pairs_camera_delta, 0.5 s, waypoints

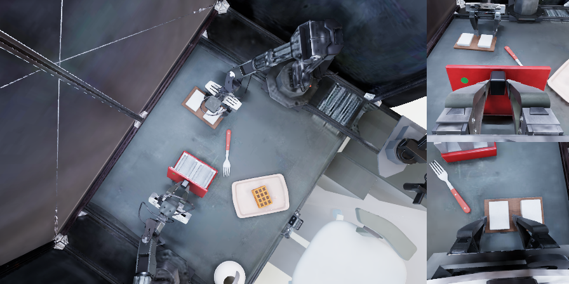R 5 -126 1151, -35 51 79, -79 -61 5, 62. L -106 157 1010, 44 -71 54, 86 50 -4, 22. Camera 1182, -1 -7 -100

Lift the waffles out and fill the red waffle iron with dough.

R: position x=-1 y=+0 z=+1 rotation rx=-0.1 ry=+0.4 rz=-0.2 grip=+1 | L: position x=-1 y=+1 z=+2 rotation rx=+0.2 ry=-0.3 rz=+0.2 grip=-22
